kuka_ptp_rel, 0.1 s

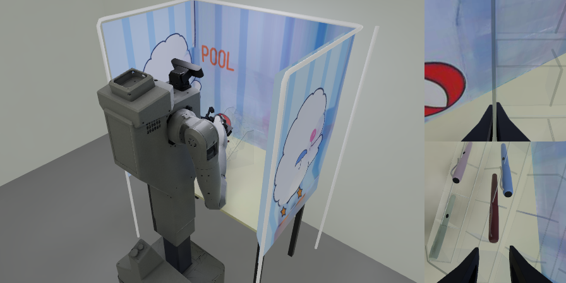R joints -7 -4 32 118 93 -40 89, 493 35 204, 53 17 -83, 85 -16 51, 29. L joints 2 20 -4 -98 12 27 27, 649 221 159, 81 -47 -34, -50 -87 1, 4. Camera -836 -994 1319, 63 54 -56, 65 -76 0

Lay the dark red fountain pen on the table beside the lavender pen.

R: PTP_REL {A1 0.25, A2 0.26, A3 -0.35, A4 -1.36, A5 -1.27, A6 -0.24, A7 -1.81}
R: GRIP(29.9)
L: GRIP(0.0)
